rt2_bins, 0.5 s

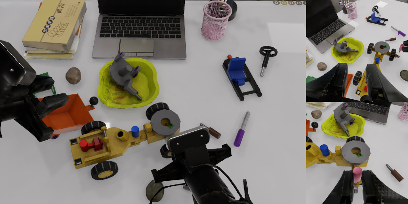R 305 -101 118, 82 24 -52, 31 -95 6, 11. L 328 135 286, 61 -55 -57, -74 -65 -16, 24. Camera 6 -37 726, 56 -1 -83, -1 -100 0

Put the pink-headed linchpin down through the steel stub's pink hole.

0 127 127 116 128 124 127 255 128 128 128 128 128 128 188
